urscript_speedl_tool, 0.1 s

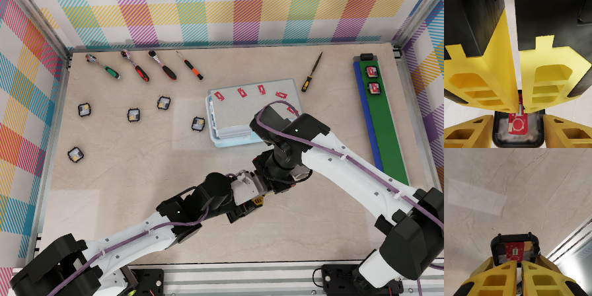R 89 770 193, -26 94 -22, 43 -9 -90, 3. L 69 787 185, 78 52 34, 41 -1 -91, 37. Camera 902, -2 93 36, 100 2 0

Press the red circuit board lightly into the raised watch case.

speedl(in_tool([0.046, 0.010, -0.050, 0.08, -0.21, -1.32]), a=5) # right
rq_move(248) # right
speedl(in_tool([0.004, -0.003, 0.011, -0.02, 0.01, 0.04]), a=5) # left
rq_move(255) # left
